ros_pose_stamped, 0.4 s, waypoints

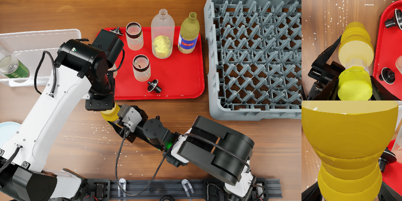R 233 132 79, 51 83 -24, 85 -52 1, 59. L 240 141 208, -2 1 -100, 100 3 -2, 32. Camera 18 5 889, 31 1 -95, -1 -100 -2
right_pose: {position: {x: 0.2327, y: 0.1316, z: 0.0794}, orientation: {x: -0.686, y: -0.387, z: -0.539, w: 0.299}}
right_gripper: {position: 0.0586}
left_pose: {position: {x: 0.2402, y: 0.1414, z: 0.2085}, orientation: {x: -0.698, y: -0.716, z: 0.006, w: 0.011}}
left_gripper: {position: 0.0317}

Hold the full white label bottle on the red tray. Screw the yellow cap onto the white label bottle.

right_pose: {position: {x: 0.2326, y: 0.1315, z: 0.0794}, orientation: {x: -0.686, y: -0.387, z: -0.539, w: 0.299}}
right_gripper: {position: 0.0183}
left_pose: {position: {x: 0.2400, y: 0.1436, z: 0.2101}, orientation: {x: -0.696, y: -0.718, z: 0.004, w: 0.003}}
left_gripper: {position: 0.0000}
